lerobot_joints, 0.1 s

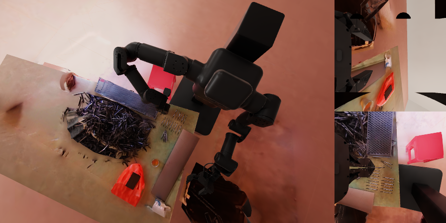R joints -55 -85 90 -141 48 -31 65, 191 -235 155, 6 5 -100, -15 99 4, 3. L joints -8 10 0 -103 6 47 -11, 599 212 154, 82 -17 -54, -18 -98 3, 108. Camera 341 -132 1186, -16 -8 -98, -47 88 0
{"right_j1.pos": -55.4, "right_j2.pos": -84.9, "right_j3.pos": 90.1, "right_j4.pos": -140.7, "right_j5.pos": 47.6, "right_j6.pos": -31.3, "right_j7.pos": 65.0, "right_grip.pos": 3, "left_j1.pos": -7.7, "left_j2.pos": 9.6, "left_j3.pos": 0.0, "left_j4.pos": -103.0, "left_j5.pos": 5.5, "left_j6.pos": 47.0, "left_j7.pos": -10.5, "left_grip.pos": 100}

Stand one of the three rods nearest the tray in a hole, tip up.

{"right_j1.pos": -55.8, "right_j2.pos": -94.8, "right_j3.pos": 89.7, "right_j4.pos": -145.8, "right_j5.pos": 55.9, "right_j6.pos": -32.0, "right_j7.pos": 57.5, "right_grip.pos": 1, "left_j1.pos": -7.7, "left_j2.pos": 9.6, "left_j3.pos": 0.0, "left_j4.pos": -103.0, "left_j5.pos": 5.5, "left_j6.pos": 47.0, "left_j7.pos": -10.5, "left_grip.pos": 100}
